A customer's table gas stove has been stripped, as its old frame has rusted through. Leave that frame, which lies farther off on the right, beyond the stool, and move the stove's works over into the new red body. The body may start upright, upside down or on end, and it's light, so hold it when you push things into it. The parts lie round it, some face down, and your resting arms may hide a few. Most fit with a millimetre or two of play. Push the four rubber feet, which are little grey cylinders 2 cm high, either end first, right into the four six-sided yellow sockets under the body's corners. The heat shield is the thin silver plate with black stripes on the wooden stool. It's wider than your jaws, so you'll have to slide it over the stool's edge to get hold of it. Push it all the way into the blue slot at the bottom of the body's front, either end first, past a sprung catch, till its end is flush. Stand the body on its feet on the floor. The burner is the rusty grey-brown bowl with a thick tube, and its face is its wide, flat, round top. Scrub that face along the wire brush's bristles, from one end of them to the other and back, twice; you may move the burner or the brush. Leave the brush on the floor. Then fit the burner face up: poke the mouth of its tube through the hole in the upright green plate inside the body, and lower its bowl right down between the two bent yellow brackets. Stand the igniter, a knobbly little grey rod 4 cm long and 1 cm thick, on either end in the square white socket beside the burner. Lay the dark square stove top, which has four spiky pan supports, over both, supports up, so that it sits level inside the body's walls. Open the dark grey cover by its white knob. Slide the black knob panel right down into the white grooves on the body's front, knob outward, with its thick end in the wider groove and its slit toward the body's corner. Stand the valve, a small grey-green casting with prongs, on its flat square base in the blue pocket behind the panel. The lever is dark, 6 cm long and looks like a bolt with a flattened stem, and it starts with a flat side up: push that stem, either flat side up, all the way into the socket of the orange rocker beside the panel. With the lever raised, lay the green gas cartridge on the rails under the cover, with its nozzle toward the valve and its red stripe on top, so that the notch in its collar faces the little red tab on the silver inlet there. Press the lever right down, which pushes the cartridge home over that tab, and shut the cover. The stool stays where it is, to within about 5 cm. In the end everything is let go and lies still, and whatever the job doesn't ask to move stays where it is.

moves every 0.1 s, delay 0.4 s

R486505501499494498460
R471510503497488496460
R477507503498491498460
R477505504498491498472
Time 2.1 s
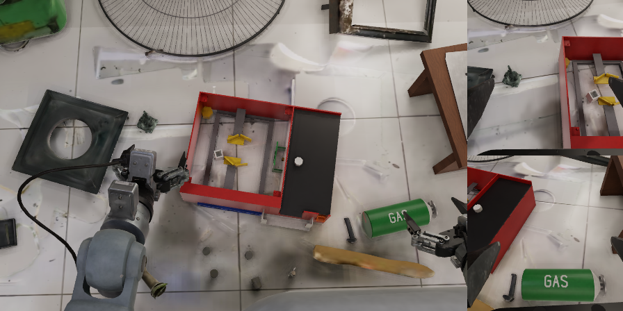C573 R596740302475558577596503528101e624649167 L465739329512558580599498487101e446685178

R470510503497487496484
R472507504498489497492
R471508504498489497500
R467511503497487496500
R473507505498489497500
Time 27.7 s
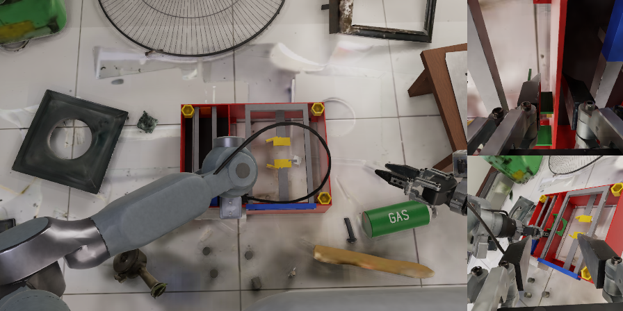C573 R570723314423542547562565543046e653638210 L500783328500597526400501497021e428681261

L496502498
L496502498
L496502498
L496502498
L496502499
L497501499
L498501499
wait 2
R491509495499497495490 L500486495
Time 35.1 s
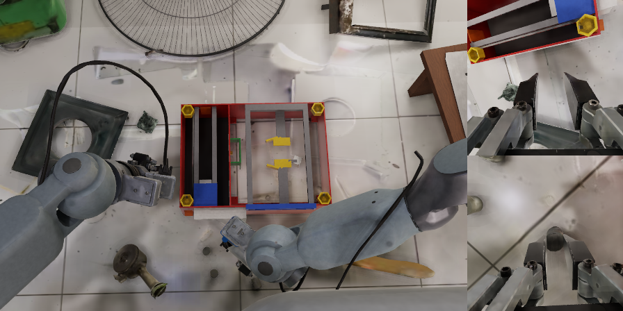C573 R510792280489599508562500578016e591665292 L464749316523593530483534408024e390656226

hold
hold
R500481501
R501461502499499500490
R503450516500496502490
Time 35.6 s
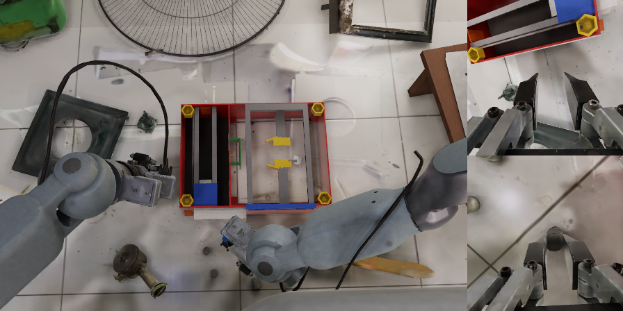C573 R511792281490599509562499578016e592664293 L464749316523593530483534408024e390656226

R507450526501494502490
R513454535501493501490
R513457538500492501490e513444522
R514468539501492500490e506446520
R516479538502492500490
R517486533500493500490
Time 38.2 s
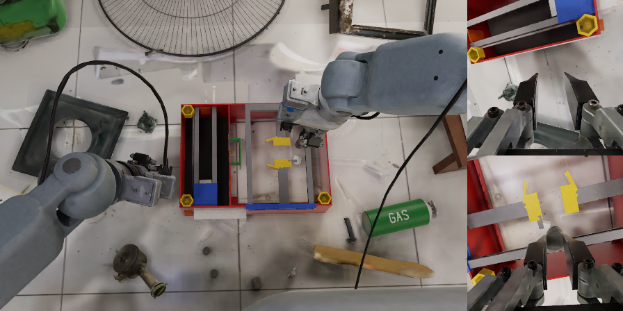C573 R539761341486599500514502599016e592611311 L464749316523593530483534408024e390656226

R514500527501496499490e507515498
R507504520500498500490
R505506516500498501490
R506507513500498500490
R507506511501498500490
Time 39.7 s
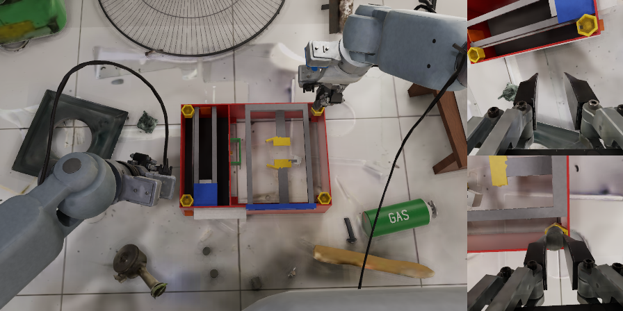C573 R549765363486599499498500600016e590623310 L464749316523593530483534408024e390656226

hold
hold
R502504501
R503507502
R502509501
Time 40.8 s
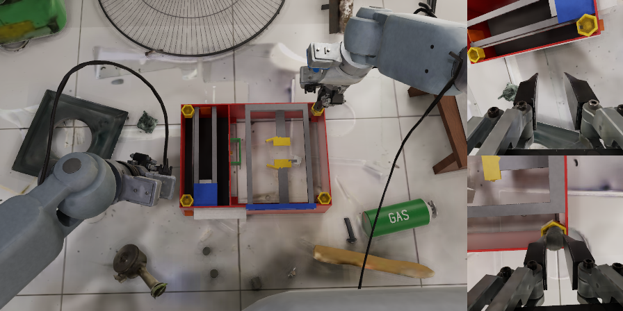C573 R551768364486599499498501600016e590627310 L464749316523593530483534408024e390656226

R499507500
R499504499
R499503499
R499503499
R499503499
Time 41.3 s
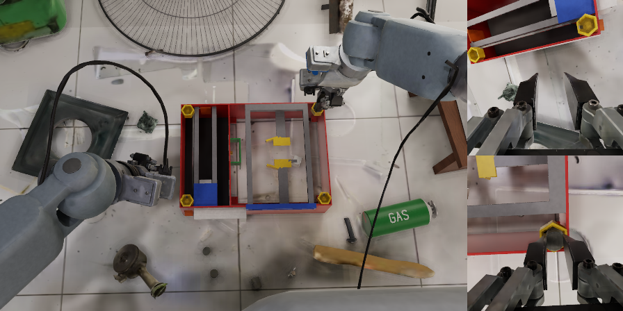C573 R551771364486599499498501600016e590631309 L464749316523593530483534408024e390656226

R499503498
R499503498
R499503498
R499503498
R499503498501499500515
R499503498501499500515
R499503498500500500512
R499504498500500500509
R499504498500500500509
R500504498500500500508
R500504498500500500508
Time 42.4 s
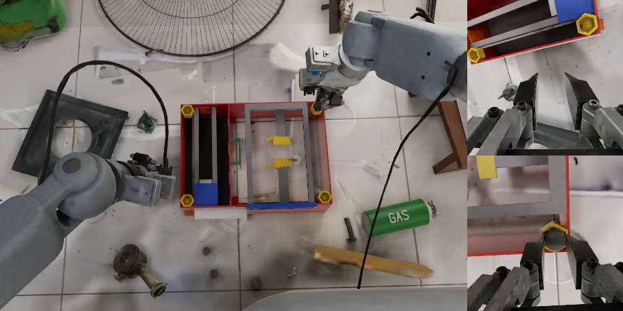C573 R551771365486599500498500600021e590631309 L464749316523593530483534408024e390656226

R500504497500499500507
R499504495
R499504494
R499504494
R499504494
R499504494
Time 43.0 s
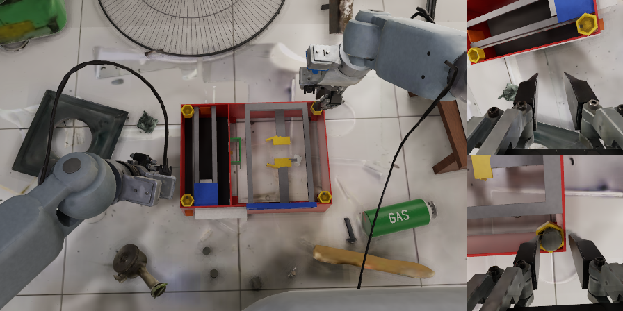C573 R551771366486599501498499600029e590631309 L464749316523593530483534408024e390656226

R499504494
R499504494
R500503494
R500503494
R500502496
R500501496
R500501497
R501487495499501499500 L495499499500495497500
R501472493499502499500 L490498499499490495500
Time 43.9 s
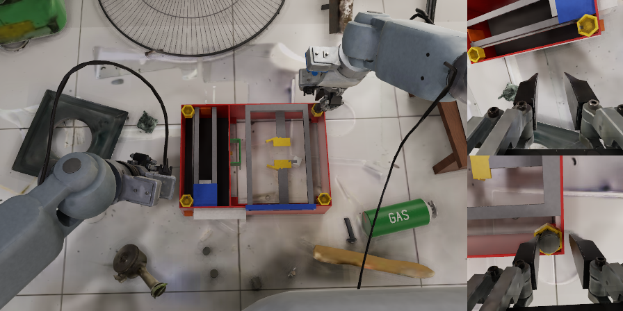C573 R550771365486599501498499600029e590631309 L464749316523593530483534408024e390656225

R500469497 L488499498499490496500
R492482487500503501506 L489499499499491496500
R486494473500506501506e521494494 L489499497499490495500
R481498463499507501505e522497493 L487498499499488495500
R484497476500504501500 L491499498499493497500
R484498476500503501500 L492499499500493497500
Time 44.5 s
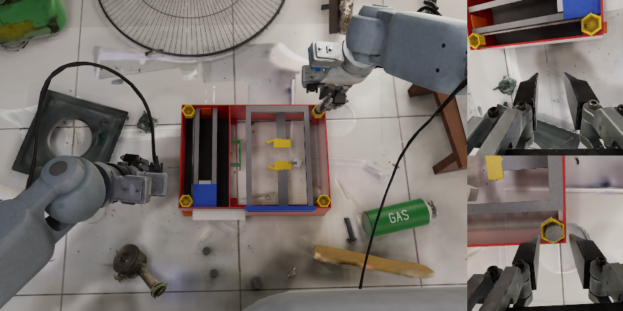C573 R551764362487599500501500600030e595624309 L461748315525591532496534406024e389654222

R485497474500506501500 L490498498499490495500
R482498466500507501500 L487499497499489495500
R486498477500504501500 L491499499500493498500
R486499474499504501500e498494501 L491500498499493497500e501500490
R486499474500506500500e497492502 L491498498499490495500
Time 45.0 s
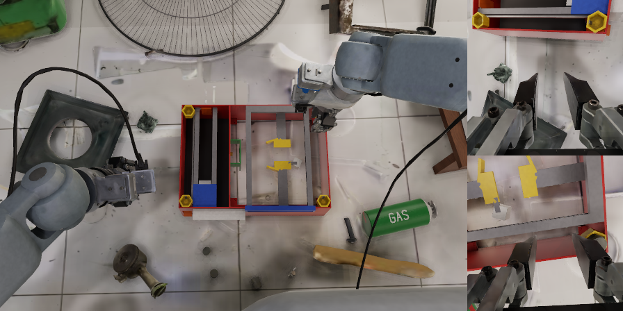C573 R546764349487599501511500599035e602623307 L456747315527590535514532406024e388651217

R485499466500505499500 L488498499499488495500
R490499477500503500500 L493500498499493497500
R488499476500504501500 L492499499499493497500
R487499474501507500500e495496503 L490499498499490495500
R481499463499507501500e491496504 L487499498499489495500
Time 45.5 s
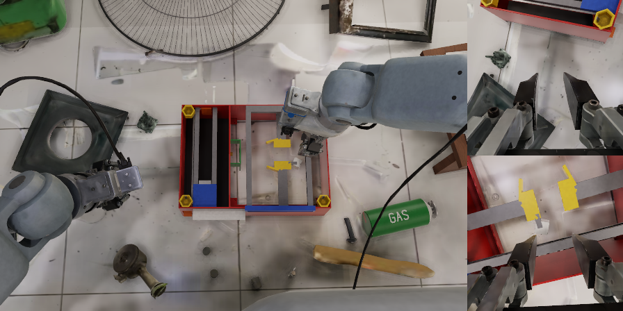C573 R539764336487599503522500597035e604622306 L451746314527588538532529410024e387648212

R489498477 L491500498499493497500
R490499480501504500500 L495500499
R487501474501507500500e491502503
R481501461499507501500e486502505
R489500477
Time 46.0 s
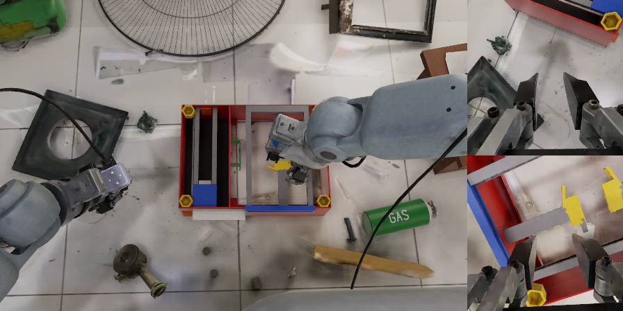C573 R532764322487599503532501595035e603623306 L447745313528587541547525415024e387647207

R488501481500504500500
R485504475500508499500e484508504
R477504466500508500500e480512504 Le497495504
R486502479500504500500 Le497495504
R487504479500506501500
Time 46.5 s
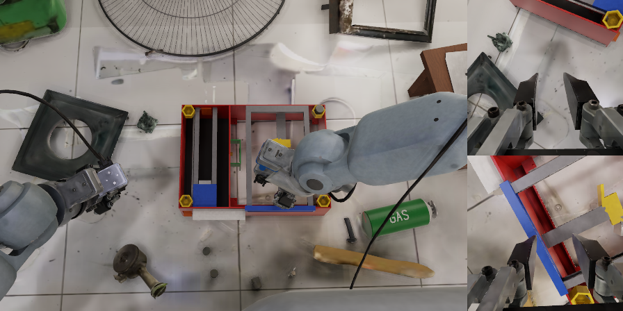C573 R527765310488599505542500591035e600625307 L446745313528587541548525416024e387646207

R481506479501509501500
R476508467499509501500e485528497
R484504480499506500500
R483505483500506500500
R479509482501509500500
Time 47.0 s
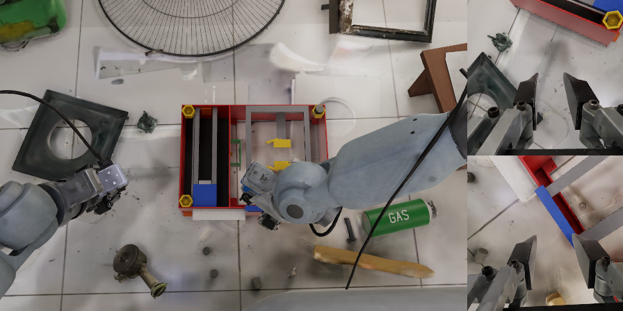C573 R519767299489599508554499584035e594631308 L446745313528587541548524416024e387645207

R474512472500511501500e490543485
R484507484500507500500e501534485
R483508484499508500500 Le497495504
R480510485501511500500 Le497494505
R476512477500511501500e487539479
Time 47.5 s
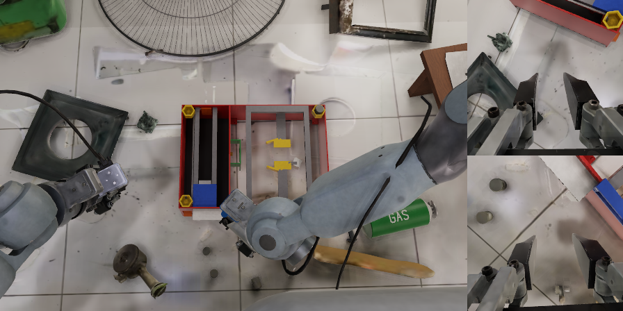C573 R510771287490599509566500575035e587644305 L446745313528587541548524416024e386645208

R484508484500507500500e497532480
R487507489500507500500
R487506491500506500500
R487506490500506500500
R491505494500505500500e499522481
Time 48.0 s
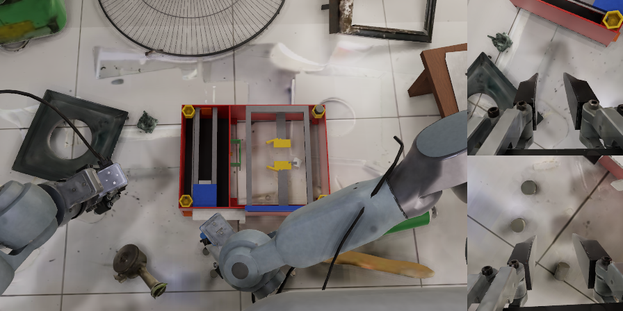C573 R500776277491599510577500564035e583660298 L446745313528587541548524416024e386644209

R493504495500504500500e503522480
R495504495500504500500
R494503497 Le498495504
R494502498500503500500 Le497495504
R496502498500503500500e500512487
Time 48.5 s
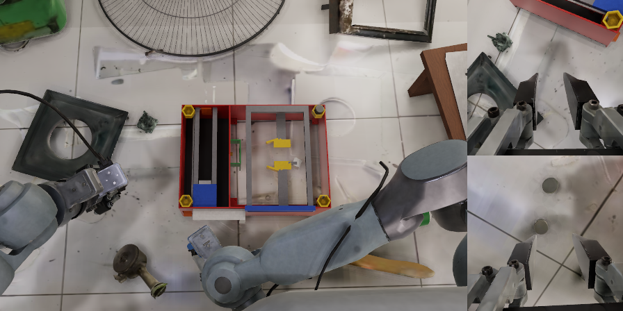C573 R495779272492599511582500557035e580670291 L446745313528587541548524416024e386644209

R496502498501503500500e501514485
R498502497
hold
R499500503
R500500503
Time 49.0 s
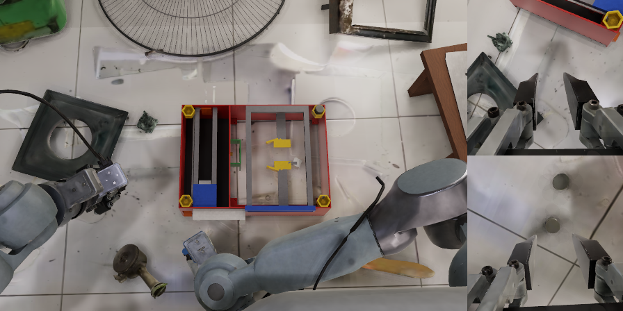C573 R492780269492599512585500553035e580675285 L446745313528587541548524416024e385642210

R500500503
R500499503
R500499503
R500499503
R500499503
R500499503
R500500502
R500500502
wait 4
R500508503
R499515503
R501518502
R502516498e502512486
R502513499e504513484
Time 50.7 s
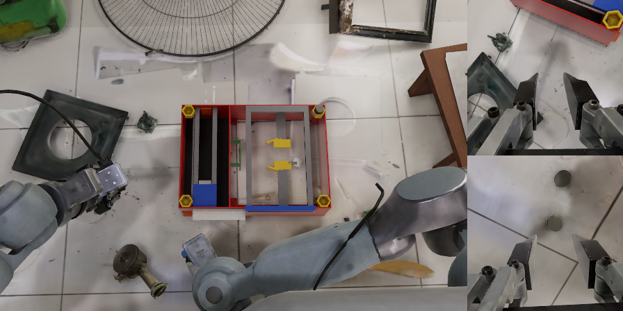C573 R491781269492599512585500552036e580678283 L446745313528587541548524416024e385642210

R501511497
R500509499
R500508499
R500508498e502509488
R500508497e503510486
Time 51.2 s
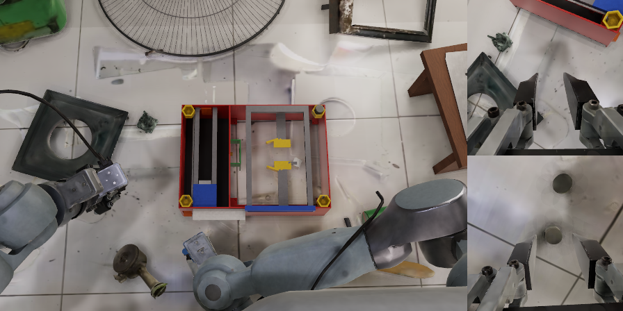C573 R491788271493599513585500552036e580681279 L446745313528587541548524416024e385642210

R501506495498501499465
R501502497499500500465
R500500499500500500475
R500501498500500500485
R500501497499500500485
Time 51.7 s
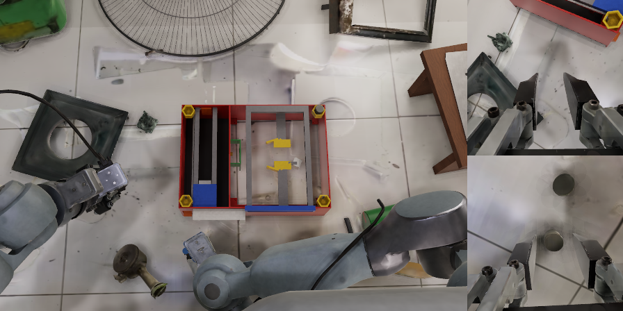C573 R491791271493599512585500552031e580683276 L446745313528587541548524416024e385642210

R500501497499500500485
R500500497
R500500498
R500500498
R500500498
R500500497
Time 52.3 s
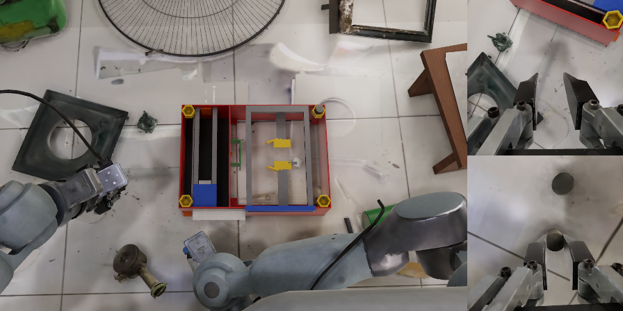C573 R491791271493599512585500552016e581684276 L446745313528587541548524416024e385642210

R500501498
R500501498
R500500498
R500500498
R500501498
R500501498
R500500498
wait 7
R502481501
R504462502
R514457514
R526462523e538484508
R533472526e538483507
R526477522
R524480520
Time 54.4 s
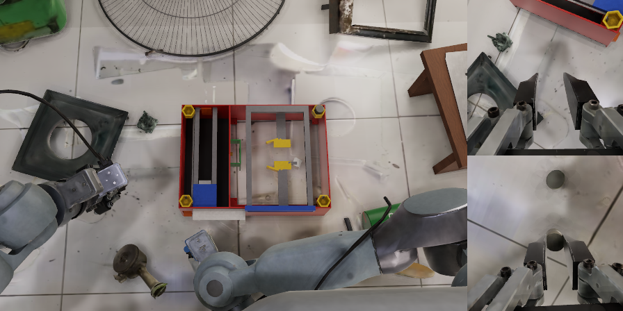C573 R494783271494599511586500552016e584682277 L446745313528587541548524416024e385642210

R515488514
R516489514
R522487516e521477511
R529484524e525471513
R517489516
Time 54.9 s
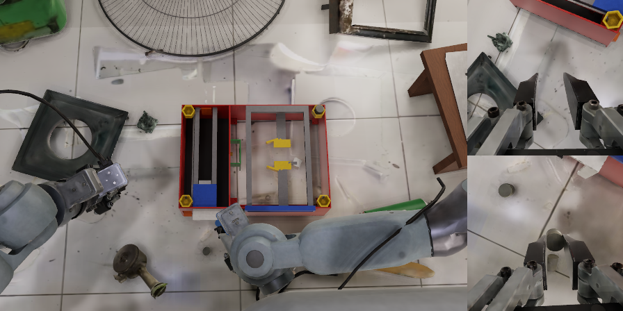C573 R508771281494599511586500552016e601673281 L446745313528587541548524416024e385642210

R518492514
R523491516
R532489523
R518492515e513479507
R518494515e512478508
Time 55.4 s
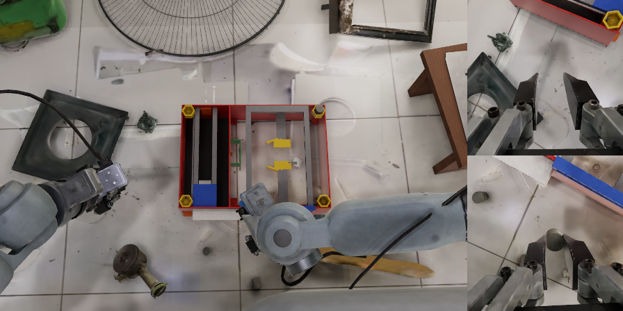C573 R518766288493599511586500552016e610664284 L446745313528587541548524416024e385642210

R524494518501500500490
R533494524
R520496515
R520497515e510479504
R523497517e512475504
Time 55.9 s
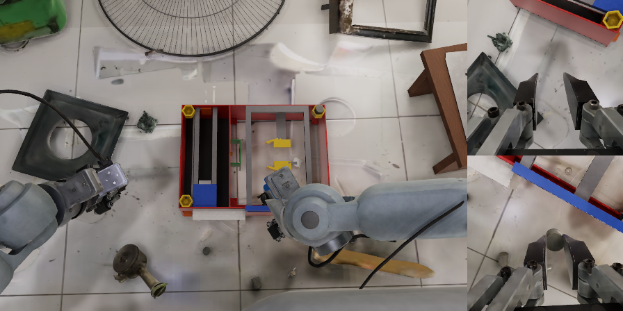C573 R529763295493599511586501552016e619655285 L446745313528587541548524416024e385642210

R529496522
R523498517
R518502512
R514505511e501486506
R513506509e498485509
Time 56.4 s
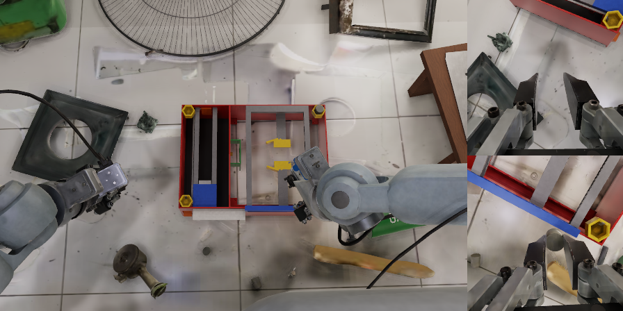C573 R541761303493599512586500552016e627645285 L446745313528587541548524416024e385642210

R511505510
R509504507
R508504507
R508503507e497489507
R508503507e496487509
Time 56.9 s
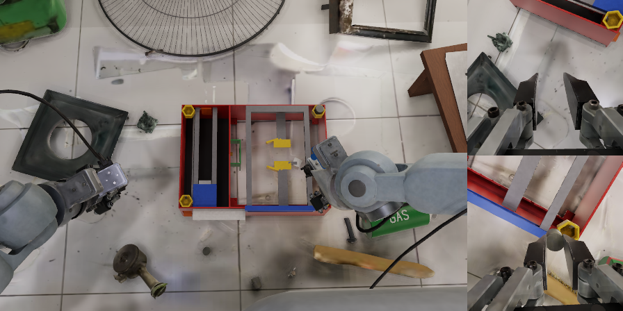C573 R548762308493599512586500552016e630639285 L446745313528587541548524416024e385642210

R508503507
R506502505
R503501503
R502500503
R502500502
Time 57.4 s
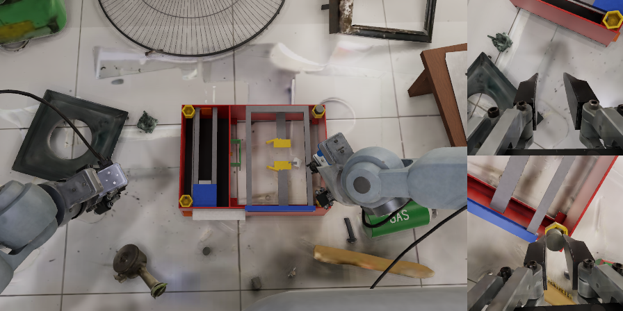C573 R551764310493599512586500552016e629636287 L446745313528587541548524416024e385642210

R502500502
R501500502
R501500502
R501500502
R501500502
R501500502
R501500502
R501499502
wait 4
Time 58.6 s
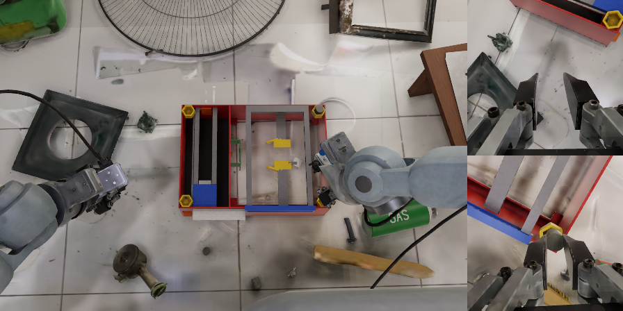C573 R552764311493599512586500551016e629635287 L446745313528587541548524416024e385642210

R500503498501500499490
R499505496501501499490
R498507493
R499508493e494499506
R500508496e493498508
R501506500
R500507501
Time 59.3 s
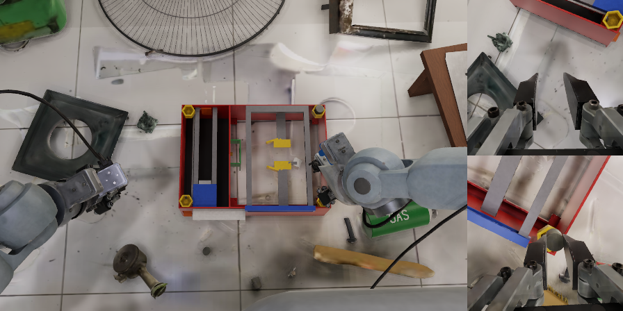C573 R552765311494599514586498551016e629636287 L446745313528587541548524416024e385642210

R499508500
R500507499
R501507499
R500507500e494500505
R500507499e493499506
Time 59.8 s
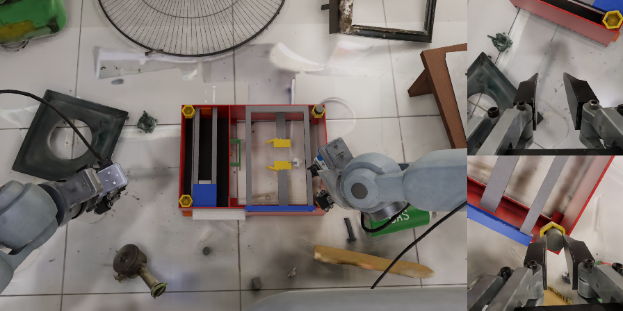C573 R552768310494599513586498551016e627636289 L446745313528587541548524416024e385642210

R501503501
R501503501
R501503501
R501502501
R501502501
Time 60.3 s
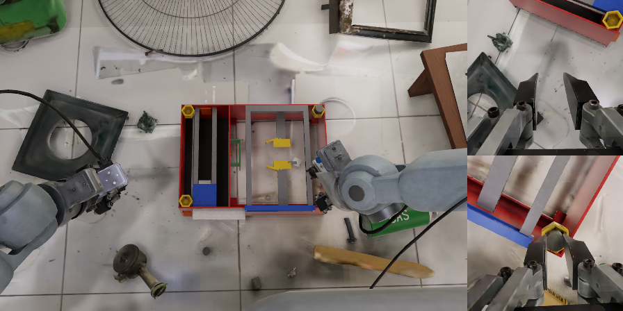C573 R552770309494599513586499551016e625636290 L446745313528587541548524416024e385642210

R501502500
R501503500
R501503500
R501502501500501500515
R501502500500501500515
R501502500500501499513
R500502498
R499502498
R499502498
R500502498
